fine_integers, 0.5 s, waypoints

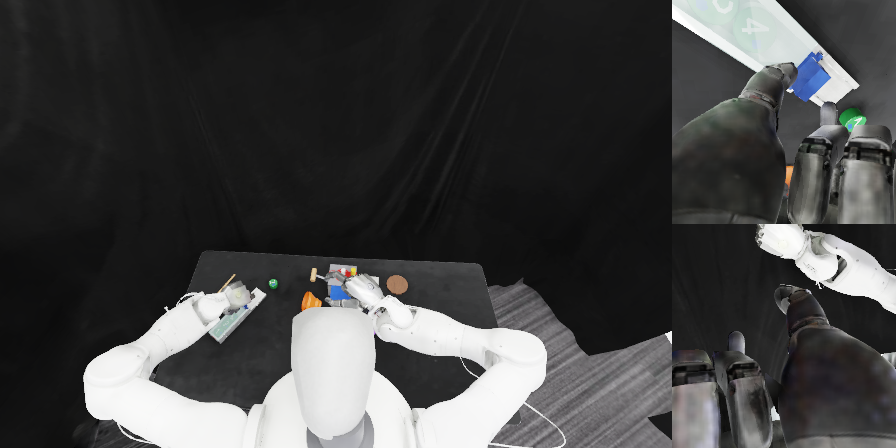R 426 18 271, 21 88 -43, -87 -3 -49, 48, tips -38 -65 203, -37 -123 202, -19 -75 100, -1 -79 94, 18 -86 82. L 486 341 65, 34 18 -92, 77 -61 16, 37, tips -46 72 199, -46 120 199, -27 76 99, -7 78 93, 13 87 85. Camera -89 -5 1209, 64 0 -77, 1 -100 0
42633,1767,27117,-16678,11910,4804,4763,-3848,-6543,20336,-3689,-12304,20205,-1917,-7548,9968,-50,-7870,9355,1765,-8585,8161,48648,34063,6504,-27412,-13772,-6213,3748,-4599,7202,19877,-4560,11989,19851,-2703,7562,9944,-728,7819,9314,1296,8723,8517

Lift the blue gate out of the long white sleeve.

42635,1774,27131,-16684,11913,4808,5039,-3823,-6605,20325,-3661,-12234,20193,-1917,-7548,9967,-50,-7871,9355,1765,-8585,8161,48871,34275,4972,-27425,-13785,-6189,0,-3977,8486,19349,-4013,10513,19383,-2703,7563,9944,-730,7822,9310,1296,8723,8516
